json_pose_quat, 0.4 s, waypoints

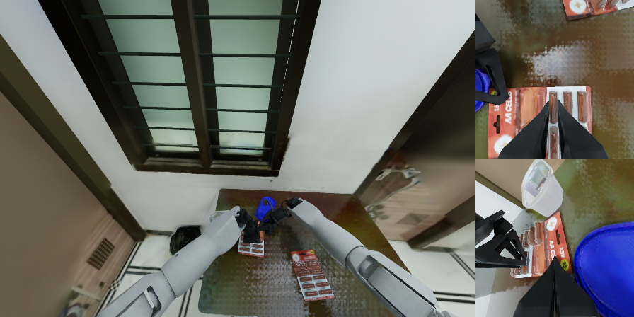R 581 -75 13, -21 81 -55, 75 -22 -62, 0. L 498 -45 19, -7 -44 -89, -99 14 0, 13. Base. Camera 152 59 804, 79 -1 -61, 0 -100 1
{"right": {"position": [0.581, -0.075, 0.013], "rotation": [0.461, -0.774, -0.420, -0.112], "gripper": 0.000}, "left": {"position": [0.498, -0.045, 0.019], "rotation": [0.175, 0.637, -0.736, 0.149], "gripper": 0.013}, "base": [0.000, 0.000, 0.000]}

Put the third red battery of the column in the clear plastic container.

{"right": {"position": [0.567, -0.083, -0.012], "rotation": [0.442, -0.788, -0.419, -0.093]}, "left": {"position": [0.503, -0.042, 0.037], "gripper": 0.000}}
